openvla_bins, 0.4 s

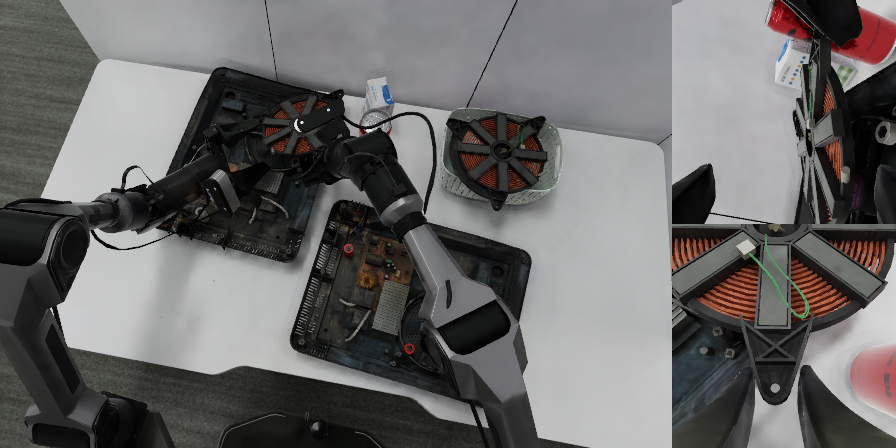R -11 -111 846, -24 -12 96, 85 -50 15, 22. L -136 -132 837, 78 -50 37, 7 66 75, 87. Camera 859, 0 -35 -94

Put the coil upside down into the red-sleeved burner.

128 128 128 128 128 128 20 141 115 140 121 118 117 225
